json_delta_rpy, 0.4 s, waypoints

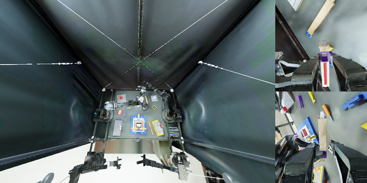R 264 -41 135, -65 48 -59, 46 -37 -81, 26. L 206 -57 121, 45 -37 -82, -67 47 -57, 15. Camera -180 15 1234, 43 -1 -90, 1 -100 1

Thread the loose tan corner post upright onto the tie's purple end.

{"right": {"position": {"x": -18.6, "y": -4.7, "z": -2.6}, "rotation": {"roll": 0.0, "pitch": 0.0, "yaw": 0.1}, "grip": 0.04}, "left": {"position": {"x": -23.1, "y": -5.9, "z": -0.7}, "rotation": {"roll": 0.0, "pitch": 0.0, "yaw": 0.1}, "grip": 0.00}}
